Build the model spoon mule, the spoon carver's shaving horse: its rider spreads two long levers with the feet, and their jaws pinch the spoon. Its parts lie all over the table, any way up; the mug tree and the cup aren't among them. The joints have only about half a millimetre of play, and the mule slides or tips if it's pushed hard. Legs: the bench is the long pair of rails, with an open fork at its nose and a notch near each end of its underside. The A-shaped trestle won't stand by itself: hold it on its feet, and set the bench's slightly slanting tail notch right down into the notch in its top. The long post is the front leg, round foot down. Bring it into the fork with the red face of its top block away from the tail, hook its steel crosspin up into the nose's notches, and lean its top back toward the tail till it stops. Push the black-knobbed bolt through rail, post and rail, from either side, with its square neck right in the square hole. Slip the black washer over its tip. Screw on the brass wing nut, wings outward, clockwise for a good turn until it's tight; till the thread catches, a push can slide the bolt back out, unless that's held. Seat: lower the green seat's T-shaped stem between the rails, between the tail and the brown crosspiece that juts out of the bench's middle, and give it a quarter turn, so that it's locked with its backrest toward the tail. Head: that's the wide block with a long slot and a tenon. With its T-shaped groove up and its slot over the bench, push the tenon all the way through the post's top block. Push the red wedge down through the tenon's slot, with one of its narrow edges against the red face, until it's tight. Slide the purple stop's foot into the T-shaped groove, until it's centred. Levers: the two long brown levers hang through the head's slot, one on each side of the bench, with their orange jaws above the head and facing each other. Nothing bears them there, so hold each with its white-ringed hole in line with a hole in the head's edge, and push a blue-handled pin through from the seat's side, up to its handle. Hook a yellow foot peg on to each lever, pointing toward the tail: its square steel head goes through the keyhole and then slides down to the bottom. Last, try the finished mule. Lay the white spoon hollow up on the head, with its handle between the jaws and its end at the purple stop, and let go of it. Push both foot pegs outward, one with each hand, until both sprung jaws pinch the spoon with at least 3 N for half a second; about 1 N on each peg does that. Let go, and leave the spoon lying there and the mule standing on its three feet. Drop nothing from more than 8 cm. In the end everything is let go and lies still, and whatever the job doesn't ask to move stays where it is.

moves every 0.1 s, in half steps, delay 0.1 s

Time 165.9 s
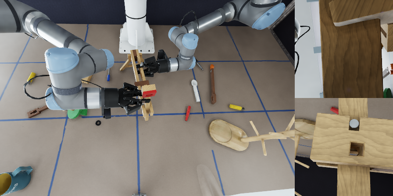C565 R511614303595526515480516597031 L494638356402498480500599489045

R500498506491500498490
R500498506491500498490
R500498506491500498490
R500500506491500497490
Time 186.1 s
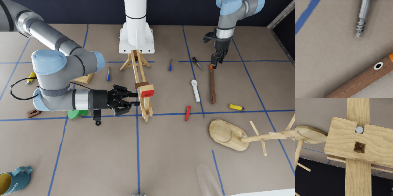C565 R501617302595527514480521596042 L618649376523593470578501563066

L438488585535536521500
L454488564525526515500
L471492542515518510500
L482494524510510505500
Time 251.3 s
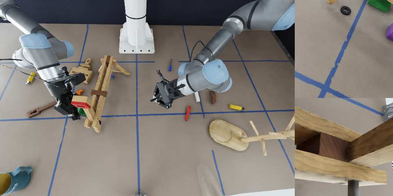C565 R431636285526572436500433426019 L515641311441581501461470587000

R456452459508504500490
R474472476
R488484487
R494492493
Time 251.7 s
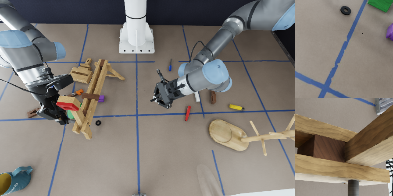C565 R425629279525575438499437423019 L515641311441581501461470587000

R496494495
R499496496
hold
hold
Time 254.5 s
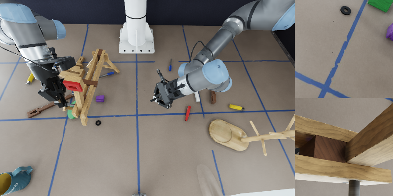C565 R426623298514579440509439421019 L515641311441581501461470587000

R567498564499496511490
R536498535
R518498518
R511500509
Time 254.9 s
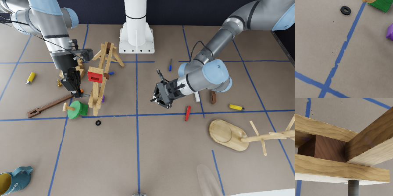C565 R436623307510579440514439422019 L515641311441581501461470587000

R508500506
R505500503
hold
hold
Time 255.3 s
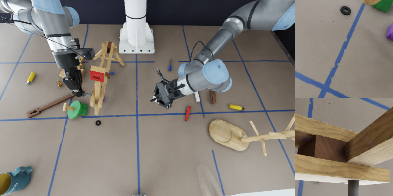C565 R437623308510579440515439422019 L515641311441581501461470587000

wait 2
R544512500
R630532503
R676542508
R655536510
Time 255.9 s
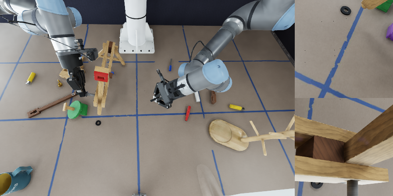C565 R443624308510579440515439422019 L515641311441581501461470587000

R611526509
R562514506
R530508504
R513504502
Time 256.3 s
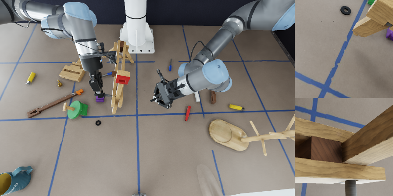C565 R458628309510579440515439422019 L515641311441581501461470587000

R506504500
hold
hold
hold
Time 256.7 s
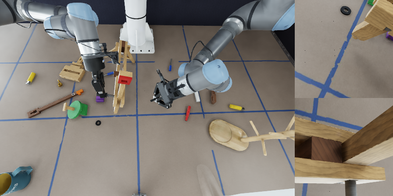C565 R460628310510579440515439422019 L515641311441581501461470587000

hold
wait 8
R452488493
R366470490
R322458490
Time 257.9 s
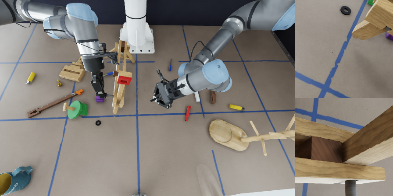C565 R458628309510579440515439422019 L515641311441581501461470587000

R343462492
R389472498
R437484500
R469492501
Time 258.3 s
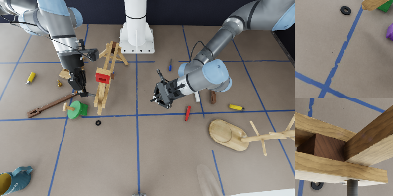C565 R440624308510579440514439422018 L515641311441581501461470587000

R487498500
hold
R510504499
R513504500
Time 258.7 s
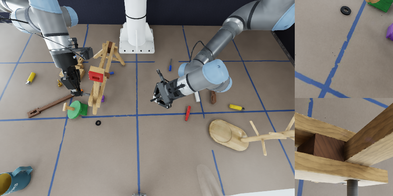C565 R435622308510579440515439422018 L515641311441581501461470587000

R513504500
R511506501
R507504502
R504504501
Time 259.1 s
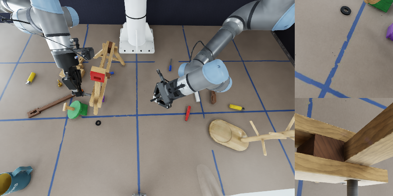C565 R437623308510579440515439422018 L515641311441581501461470587000

hold
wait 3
R483500491499502498490
R447508470500504492490
R399512447498504486490
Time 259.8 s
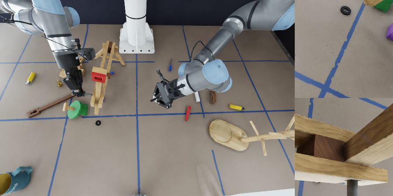C565 R437623308510579440515439422018 L515641311441581501461470587000

R353514427494506481490
R332512425493506477490
R346508437494504481490
R387504456495504485490
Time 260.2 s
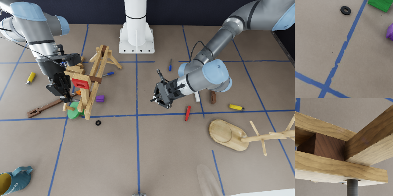C565 R422625301514578439508437423018 L515641311441581501461470587000

R428502476497502490490
R461500487
R479498494
R488498495
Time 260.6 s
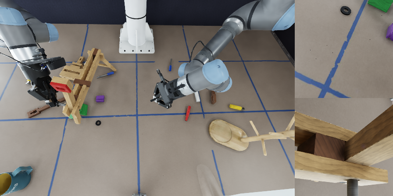C565 R412626297518576437504436423018 L515641311441581501461470587000

R494498495
R497498497
hold
hold
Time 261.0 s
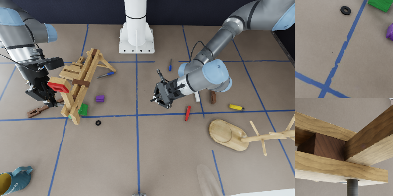C565 R411626297518576437504436423018 L515641311441581501461470587000

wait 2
R511516486497500497490
R527552458495502489490
R545586432492502479490
R548594429491502478490
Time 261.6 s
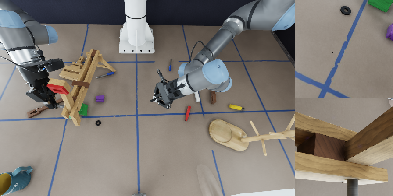C565 R411628294519575436503435424019 L515641311441581501461470587000

R540576444494502481490
R527550465496502487490
R516528483498500492490
R508514493
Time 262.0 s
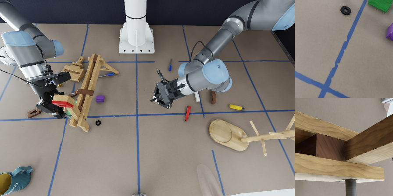C565 R416637287524571434497433426019 L515641311441581501461470587000

R506508498
R504504501
R504502501
hold
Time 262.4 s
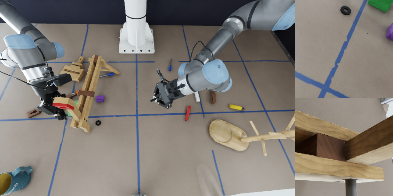C565 R417638286525571434496432426019 L515641311441581501461470587000

hold
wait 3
L523484499
L568458503
L589442505
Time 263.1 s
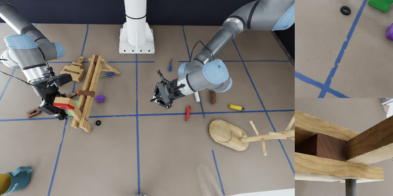C565 R417638286525571434496432426019 L516640311441581501461470587000

L581450505
L558464506
L535480504
L517490501
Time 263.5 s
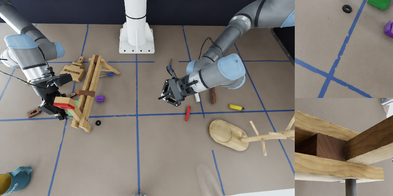C565 R417638287525571434496432426019 L525634312441581501461470587000

L511494501
L506498500
hold
hold
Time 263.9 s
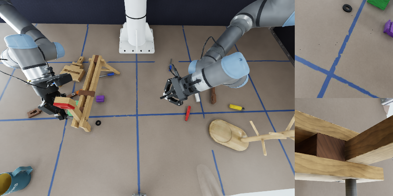C565 R417638287525571434496432426019 L526634312441581501461470587000

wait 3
L497502497499502502500
L495506489493504504500
L489514478486508508500
L484520467477512515500
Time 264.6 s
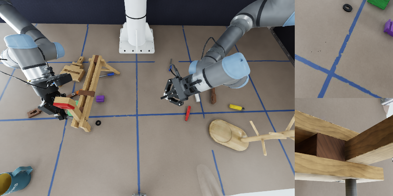C565 R417638287525571434496432426019 L527634312441580501462471588000

L479526458468516520500
L477528457463518523500
L477528457460520527500
L478524461459518529500
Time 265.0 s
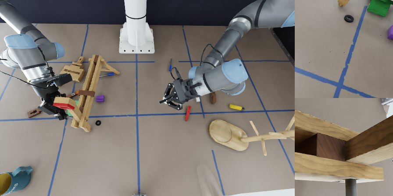C565 R417638286525571434496432426019 L525637307435576495469479593000

L482520468459518529500
L484516475462516528500
L489510483468514524500
L491506490474510518500
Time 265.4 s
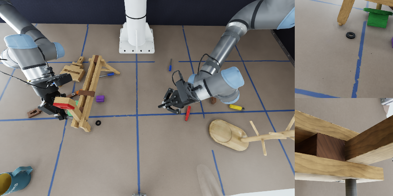C565 R417638286525571434496432426018 L524639302426566488478492597000

L493504496483508511500
L494502500490504507500
L492502502495502504500
L492502502
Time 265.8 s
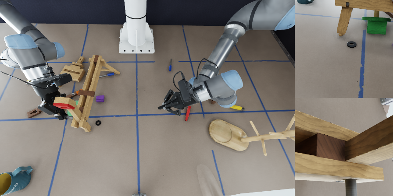C565 R417638286525571434496432426018 L523640301422561485481499598000

L492500502
L494500502
L496500501
hold
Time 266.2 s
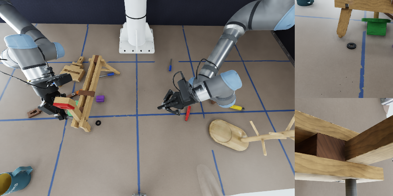C565 R417638286525571434496432426018 L523640301421560485481500598000

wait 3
R502496501
R504490501
R513484502
R520480503
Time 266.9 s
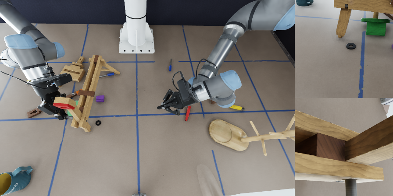C565 R417638286525571434496432426018 L522640301421560485481500598000

R530484504498496501490
R538488503498494501490
R532492503498494501490
R539496505498492501490
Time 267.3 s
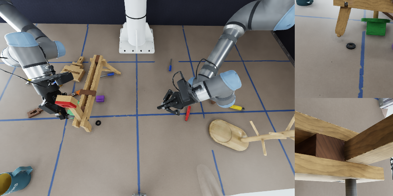C565 R420636287525570434497432427018 L522640301421560485481500598000

R542498506498492501490
R533500505500494500490
R537502506500494500490
R539502505500494500490
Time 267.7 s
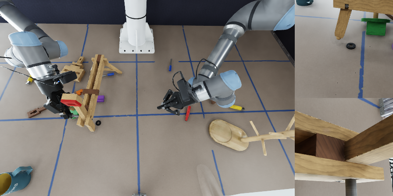C565 R424636287527570434499432427018 L522640301421560485481500598000

R533502505
R535502506498494501490
R539502505498492501490
R531502505498494501490
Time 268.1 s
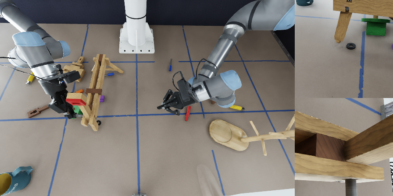C565 R428636288528570434501431427018 L522640301421560485481500598000

R535502504498492501490
R539500505498492501490
R533500505500494500490
R537500506500494500490
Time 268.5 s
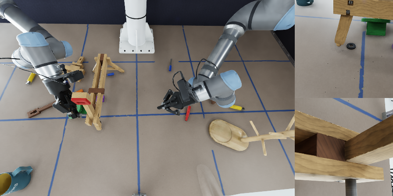C565 R432636288530569435503431428018 L523640301421560485481500598000

R539502505500492500490
R533502505500494500490
R535502506498494501490
R540502507498492501490
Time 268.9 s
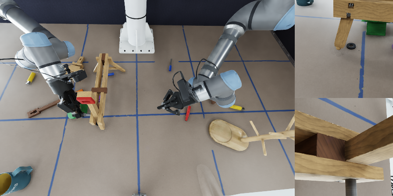C565 R436636288532569435505431428018 L523640301421560485481500598000

R533502505498494501490
R537502506498494501490
R539502505498494501490
R533500505
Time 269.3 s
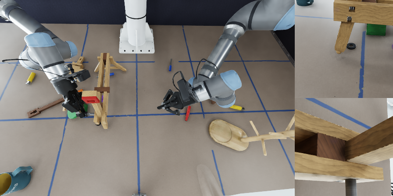C565 R440636289533569435507430429018 L523640301421560485481500598000

R535500506
R539502505
R531502505
R535502504
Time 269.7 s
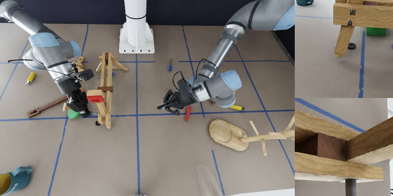C565 R444636289534568436508430429018 L523640301421560485481500598000

R539502505
R533502505
R535502506
R539502505
